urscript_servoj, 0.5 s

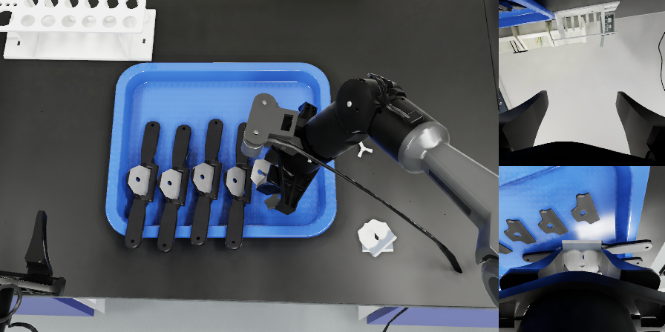R joints 31 108 -71 35 54 -63, 281 -28 65, -4 48 -88, -96 23 16, 44. L joints -2 2 0 -3 11 8, 184 298 166, 100 -9 -3, 9 99 12, 86. Camera -3 0 846, 35 0 -94, 1 -100 0
servoj([0.5385, 1.8783, -1.2433, 0.6039, 0.9345, -1.0995]) # right
rq_move(123) # right
servoj([-0.0415, 0.0267, 0.0077, -0.0444, 0.1949, 0.1479]) # left
rq_move(0) # left

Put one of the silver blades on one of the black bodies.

servoj([0.5555, 1.9088, -1.2651, 0.7722, 0.8960, -1.2935]) # right
rq_move(136) # right
